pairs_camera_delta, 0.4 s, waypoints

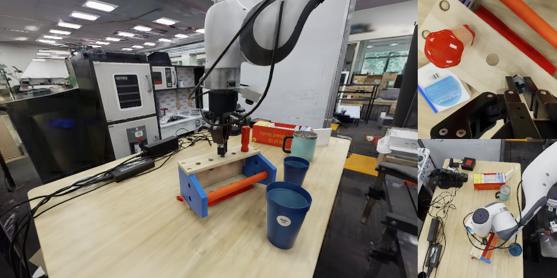R 40 30 501, 3 94 35, -37 33 -87, 16. Camera 342, -1 -94 -34

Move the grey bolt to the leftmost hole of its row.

position x=+0 y=-59 z=-25 rotation rx=-0.2 ry=+0.0 rz=+0.3 grip=-16
